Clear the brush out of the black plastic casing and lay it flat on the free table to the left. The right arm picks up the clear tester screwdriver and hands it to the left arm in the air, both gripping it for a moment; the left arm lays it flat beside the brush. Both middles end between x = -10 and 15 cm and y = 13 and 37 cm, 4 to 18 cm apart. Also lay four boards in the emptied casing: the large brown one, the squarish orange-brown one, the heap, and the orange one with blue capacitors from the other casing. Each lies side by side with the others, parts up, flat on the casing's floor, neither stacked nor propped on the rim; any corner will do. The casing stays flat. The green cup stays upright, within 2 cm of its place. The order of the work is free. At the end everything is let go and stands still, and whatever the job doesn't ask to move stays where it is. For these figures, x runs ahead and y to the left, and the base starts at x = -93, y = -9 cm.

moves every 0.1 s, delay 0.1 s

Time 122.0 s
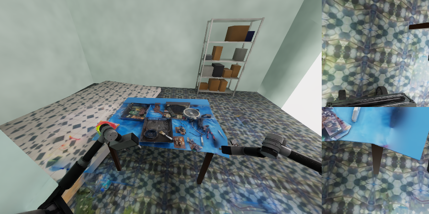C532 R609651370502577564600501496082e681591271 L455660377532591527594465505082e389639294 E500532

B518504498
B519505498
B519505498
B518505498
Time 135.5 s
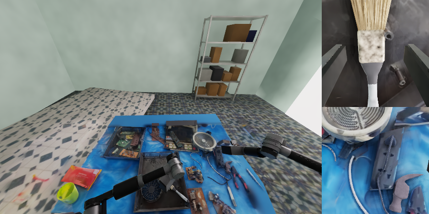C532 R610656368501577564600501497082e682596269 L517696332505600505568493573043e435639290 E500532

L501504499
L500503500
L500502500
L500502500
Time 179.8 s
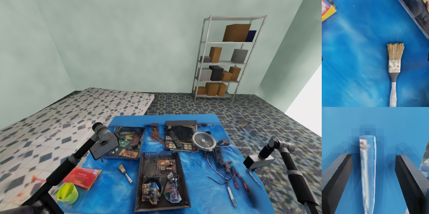C532 R661704356500600501599500513032e641640270 L414671364490599510571500570081e377639292 E500532

R500502500
R499501500500500500468
R499500500500500500468
R500500500500500500489
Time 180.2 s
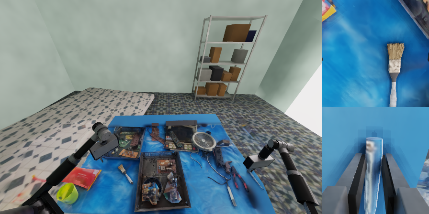C532 R661705356500600501599500513012e641641270 L414671364490599510571500570081e377639292 E500532

R500500500500500500489
R500500500500500500489
R500485500
R500471499
R495462500
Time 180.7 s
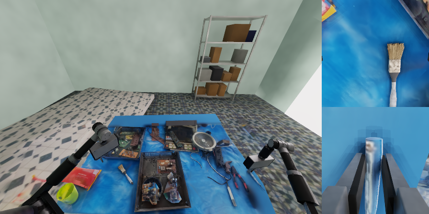C532 R660702355500600499599500514012e641640270 L414671364490599510571500570081e377639292 E500532

R490456500
R481457500
R474462499
R478470500
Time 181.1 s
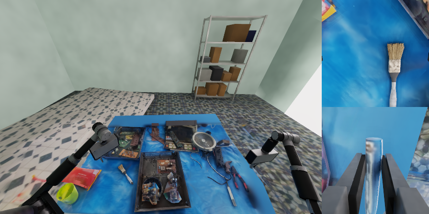C532 R653683354500600499599500513012e642639272 L414671364490599510571500570081e377639292 E500532

R483477500
R491488500
R498497501
hold
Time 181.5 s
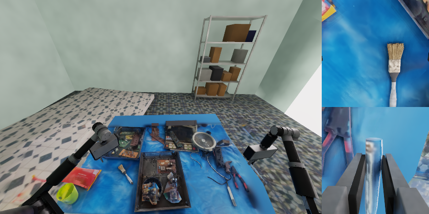C532 R648677354500600500599500514011e640639274 L414671364490599510571500570081e377639293 E500532

hold
R489503503500500502490e496501501
R458511510502500506490e485507501
R416518515505499513490e470515499
R378521514505499520490e457520496
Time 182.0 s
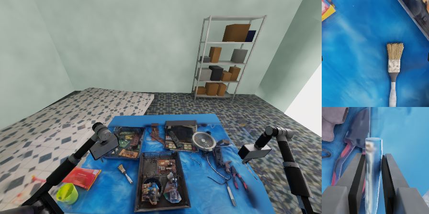C532 R636679358493600504599507513011e635641275 L414671364490599510571500570081e377639292 E500532

R348516507504500525490e447522494
R326503495502501530490e440522489
R397498492500500518490e464512493
R396487484498501520490e462510491
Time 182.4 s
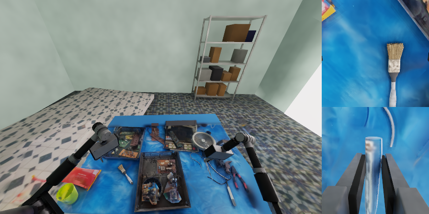C532 R575684362458590510591540514011e614649273 L413671364490599510571500571081e377639292 E500532

R354468474495504531490e447512486
R347454461491501533490e442510483
R377451460489501527490e450505485
R409455466491500521490e461502486
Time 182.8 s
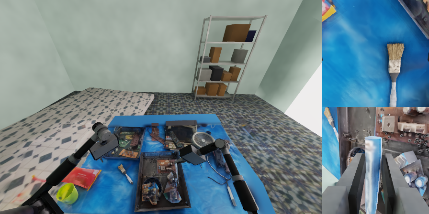C532 R512666350422563505563578503011e594653268 L414671364490599510571500570081e377639292 E500532

R448470478494500513490e477501490
R481489491498500505490e491500496
R496498498
hold
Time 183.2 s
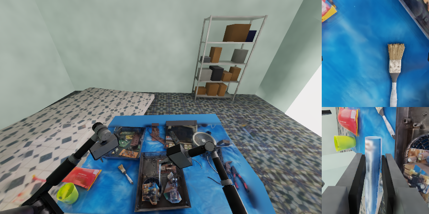C532 R499659345415553502553585499011e586654265 L414671364490599510571500570081e377640292 E500532

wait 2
L507502499499502498500e502501499
L527507495499509492500e506506494
L553512488499518484500e511512487
L574513480499524477500e516517480
